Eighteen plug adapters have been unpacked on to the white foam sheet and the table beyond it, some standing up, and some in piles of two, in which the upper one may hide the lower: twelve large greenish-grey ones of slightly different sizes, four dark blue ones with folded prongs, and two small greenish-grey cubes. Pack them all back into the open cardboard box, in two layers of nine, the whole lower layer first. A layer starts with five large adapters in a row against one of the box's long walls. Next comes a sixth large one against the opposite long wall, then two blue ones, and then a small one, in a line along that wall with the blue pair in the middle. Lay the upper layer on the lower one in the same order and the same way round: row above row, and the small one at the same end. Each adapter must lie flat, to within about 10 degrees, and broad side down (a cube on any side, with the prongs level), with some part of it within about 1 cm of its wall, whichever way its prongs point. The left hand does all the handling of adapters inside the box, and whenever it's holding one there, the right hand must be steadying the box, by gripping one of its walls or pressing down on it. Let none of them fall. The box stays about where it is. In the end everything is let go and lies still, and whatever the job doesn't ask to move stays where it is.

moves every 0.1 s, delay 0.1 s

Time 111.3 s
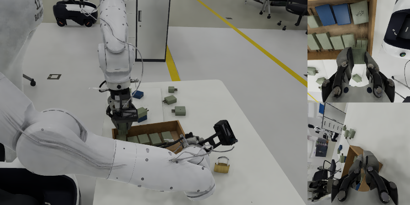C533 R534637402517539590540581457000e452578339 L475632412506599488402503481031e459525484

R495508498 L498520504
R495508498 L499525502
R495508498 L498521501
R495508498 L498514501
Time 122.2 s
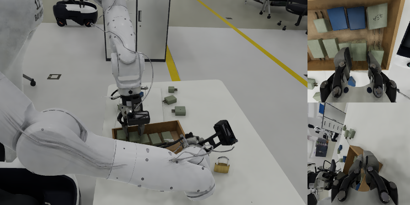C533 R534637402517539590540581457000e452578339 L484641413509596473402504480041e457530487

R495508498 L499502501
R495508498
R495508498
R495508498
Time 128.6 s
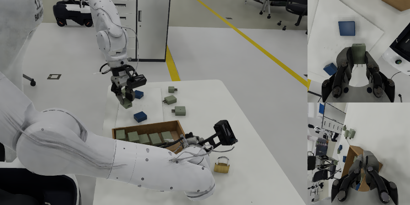C533 R534637402517539590540581457000e452578339 L478633450517596479416503446031e436525519

R495508498 L528498441500519499490
R495508498 L526498441500519500490
R495508498 L524498445500517500490
R495508498 L523498452500515499490
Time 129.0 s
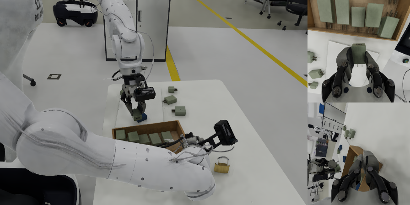C533 R534637402517539590540581457000e452578339 L487633431512596475406503467031e448529506

R495508498 L518498461500510500490e515512468
R495508498 L515498467500506500490e510513474
R495508498 L509500477499503500490
R495508498 L506500485
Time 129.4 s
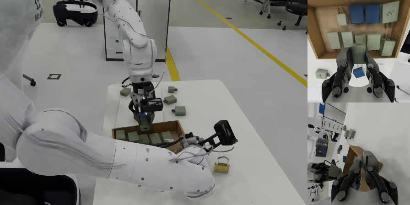C533 R534637402517539590540581457000e452578339 L494632416508596474402503480031e455532493

R495508498 L503500493
R495508498 L501499497
R495508498
R495508498
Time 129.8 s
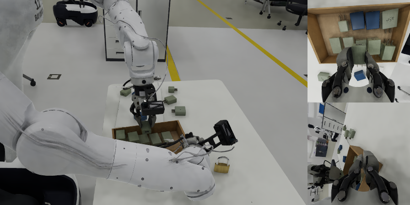C533 R534637402517539590540581457000e452578339 L495632414509596474402503480031e456533490

R495508498
R495508498
R495508498
R495508498
R495508498 L502504500
R495508498 L503508500
R495508498 L502517501
R495508498 L500523501
R495508498 L496521501
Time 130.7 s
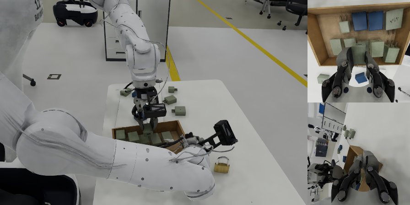C533 R534637402517539590540581457000e452578339 L497636414509596473402504480031e456535489

R495508498 L493516499
R495508498 L493510499
R495508498 L493507500
R495508498 L495503500
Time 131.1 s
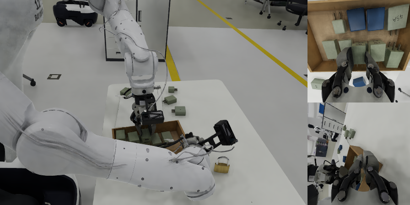C533 R534637402517539590540581457000e452578339 L494641414509596474402503480031e456538488

R495508498 L498502501
R495508498 L500501501500500499514
R495508498 L500501501500500499505
R495508498 L499502501
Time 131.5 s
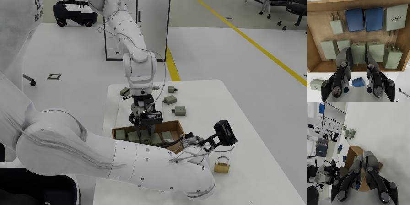C533 R534637402517539590540581457000e452578339 L494642414509596473402504480039e455538488

R495508498 L499502501
R495508498
R495508498
R495508498
R495508498
R495508498
R495508498
R495508498
R495508498
R495508498
R495508498
R495508498
R495508498 L499493499
R495508498 L498486498
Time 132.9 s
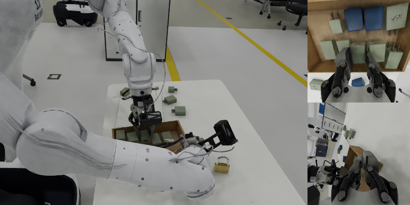C533 R534637402517539590540581457000e452578339 L493642414509596474402504480036e455538489

R495508498 L501480499
R495508498 L503478501500498500500
R495508498 L508484513501491500500
R495508498 L513490523501486500500
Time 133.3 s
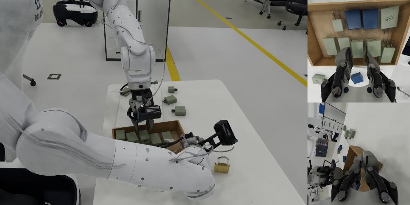C533 R534637402517539590540581457000e452578339 L493635415510596475403503475036e455535492

R495508498 L518495538502477500506
R495508498 L521497546502470500506
R495508498 L520499549502465502508e483509527
R495508498 L518501548502462503505e483514523
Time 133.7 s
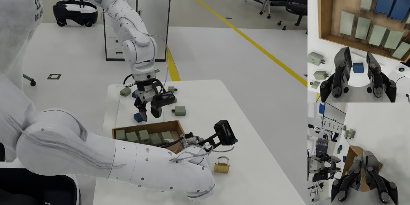C533 R534637402517539590540581457000e452578339 L500634430517597483417505444042e451534499

R495508498 L516502546501460503508
R494508498 L517502547501460503506
R495508498 L518501547501460503508
R495508498 L518501546500460503506
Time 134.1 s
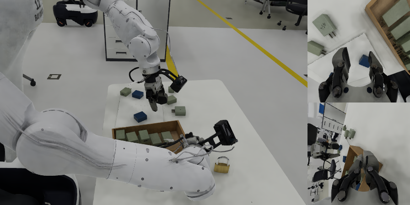C533 R534637402517539590540581457000e452578339 L507634450520598496462504408051e446539506

R495508498 L518501545500461503500
R495508498 L519502546500461503500
R495508498 L518502542499465503500e495515499
R495508498 L516501538499469502500e496514497
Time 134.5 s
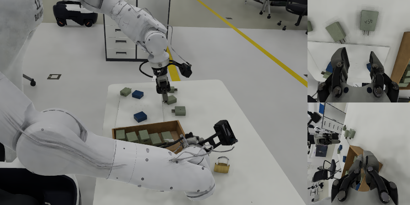C533 R534637402517539590540581457000e452578339 L515635472514599508524505403056e444542507

R495508498 L512502532498478502500
R495508498 L512502529498486501500
R495508498 L510501521499492500500
R495508498 L507500513499497500500
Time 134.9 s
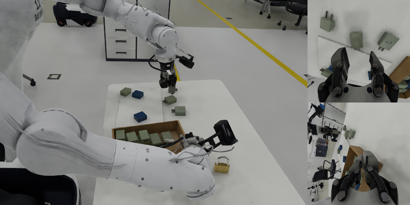C533 R534637402517539590540581457000e452578339 L519635484510599510546504411056e443545507

R495508498 L503499503
R495508498 L502499500
R495508498 L502498498
R495508498 L501498498
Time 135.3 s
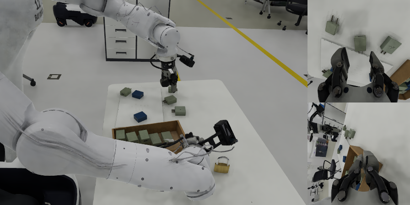C533 R534637402517539590540581457000e452578339 L520636485510599509546504411056e443545507

R495508498 L501498498
R495508498 L501498499
R495508498 L501499499
R495508498 L501499499
R495508498
R495508498
R495508498
R495508498
R495508498 L500507500
R495508498 L500514500
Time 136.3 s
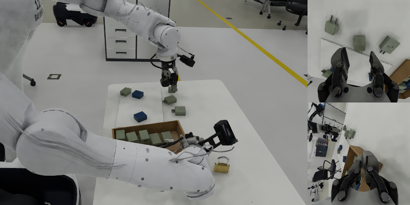C533 R534637402517539590540581457000e452578339 L520635485510599509546503411056e443546506

R495508498 L498527499
R495508498 L498535498
R495508498 L496530498
R495508498 L496520498
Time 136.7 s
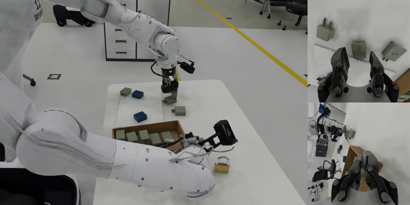C533 R534637402517539590540581457000e452578339 L520646485510599509546503411056e444550502

R495508498 L498510499500499500466
R495508498 L499504500501499500466
R495508498 L499502500501500501478
R495508498 L499501500500500501487
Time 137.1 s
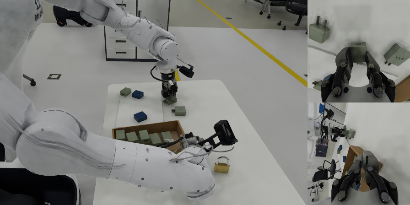C533 R534637402517539590540581457000e452578339 L520648484510599509547503412035e444552500

R495508498 L499501500500500500487
R495508498 L499502500500500500487
R495508498 L498501501
R495508498 L498501501
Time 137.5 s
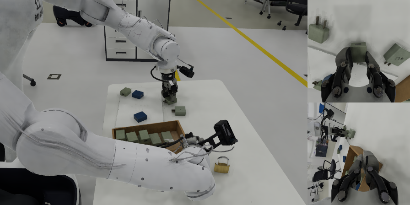C533 R534637402517539590540581457000e452578339 L520648484510599509547503412035e444551501

R495508498
R495508498
R495508498
R495508498
R495508498
R495508498
R495508498 L499495500
R495508498 L499489500
R495508498 L501475496500502499490
R495508498 L503464493500503499490
R495508498 L502466485501514499490
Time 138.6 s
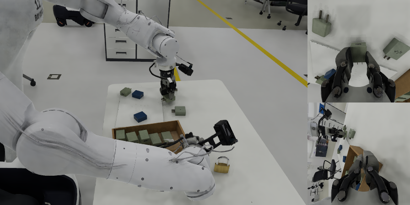C533 R534637402517539590540581457000e452578339 L518643483509599508546503411035e444549503

R495508498 L500473478501523498490
R495508498 L496482466500531498490
R495508498 L494488461500536499490
R495508498 L492492457500538499490
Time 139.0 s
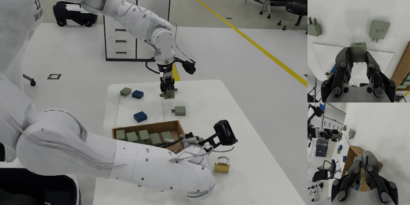C533 R534637402517539590540581457000e452578339 L516635470512599504505503400035e445543506

R495508498 L493494455500538499490
R495508498 L492495455500538499490e508500488
R495508498 L492495454500538499490e509502486
R495508498 L490496452500537500490
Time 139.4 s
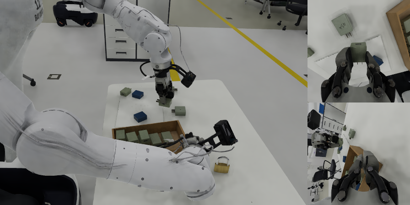C533 R534637402517539590540581457000e452578339 L512634453512599496451503413035e448541502

R495508498 L490497452500537499490
R495508498 L492495453500537499490
R495508498 L492495455500537499490
R495508498 L494496458500532499490
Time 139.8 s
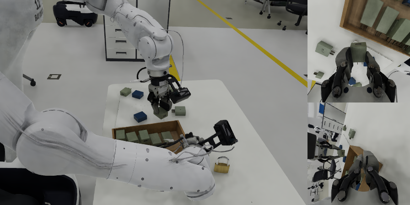C533 R534637402517539590540581457000e452578339 L507633434508599491413502451035e452541494

R495508498 L495496461500527499490e508503476
R495508498 L496496466500519499490e506505479
R495508498 L494497467499512500490
R495508498 L496498477500507499490
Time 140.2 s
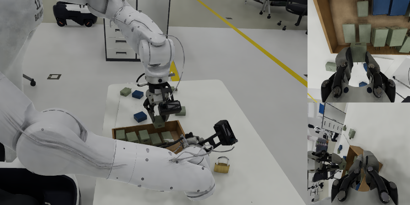C533 R534637402517539590540581457000e452578339 L505633422505599489403503476035e455541486

R495508498 L498498484500503499490
R495508498 L500499492
R495508498 L501499497
R495508498 L501498499
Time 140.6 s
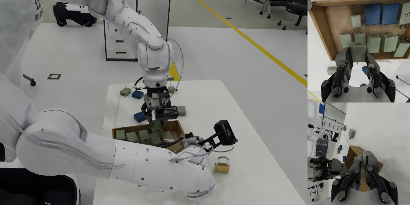C533 R534637402517539590540581457000e452578339 L504633417505599489402503481035e456542482

R495508498 L501498499
R495508498 L501498499
R495508498 L501498499
R495508498 L501499499
R495508498 L502499500
R495508498
R495508498
R495508498
R495508498
R495508498 L501506500
R495508498 L501513501
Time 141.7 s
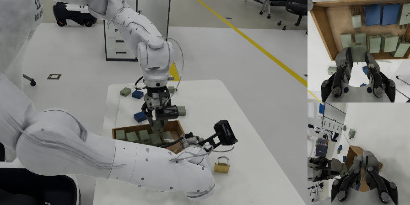C533 R534637402517539590540581457000e452578339 L505633416506599488402504480035e456542481

R495508498 L499522502
R495508498 L498527501
R495508498 L494520501
R495508498 L491512500
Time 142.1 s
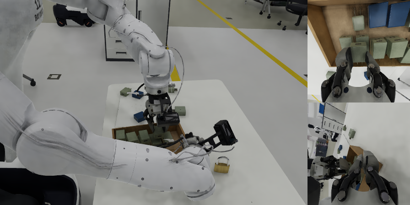C533 R534637402517539590540581457000e452578339 L505641417506599488402503481035e456545480

R495508498 L494505500
R495508498 L497503501
R495508498 L499502501500500500514
R495508498 L499502501500500500505
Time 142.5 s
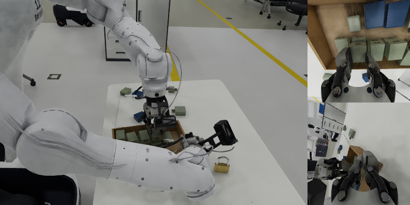C533 R534637402517539590540581457000e452578339 L504641416506599488402503481037e455546480

R495508498 L499502502
R495508498 L499502502
R495508498 L499502501
R495508498
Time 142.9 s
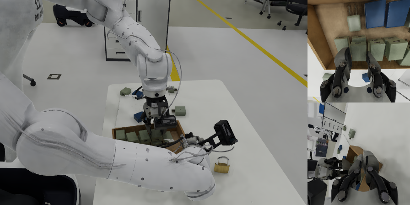C533 R534637402517539590540581457000e452578339 L504642417506599488402503481040e455546480

R495508498
R495508498
R495508498
R495508498
R495508498
R495508498
R495508498
R495508498
R495508498
R495508498 L500493500
R495508498 L499487500
R495508498 L500481499
